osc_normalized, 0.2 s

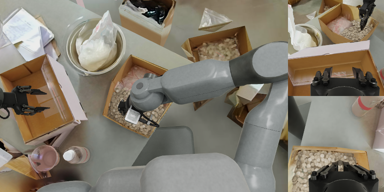R 277 95 118, -7 26 -96, 41 89 21, 13. L 328 368 232, 10 -58 -81, -97 -23 4, 54. Camera 120 30 1228, 20 -1 -98, -6 -100 0

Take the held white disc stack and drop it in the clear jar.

[-0.017, 0.106, 0.169, 0.214, -0.061, 0.126, 1.00, -0.063, -0.156, 0.174, -0.201, -0.038, -0.088, 0.06]
